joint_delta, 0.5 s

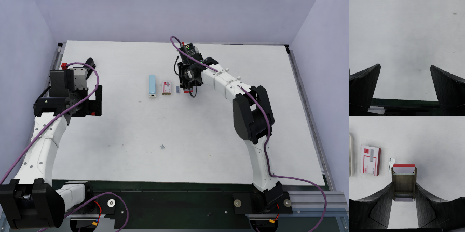R joints 29 128 108 -35 9 19, 480 -55 75, 57 13 -81, 16 -99 -5, 39. L joints 1 67 60 -43 1 1, 294 315 175, 64 1 -77, 1 -100 0, 94. Camera -175 12 948, 49 -1 -87, 0 -100 1

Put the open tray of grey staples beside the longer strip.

R486585625425524538494 L500500500500500500501
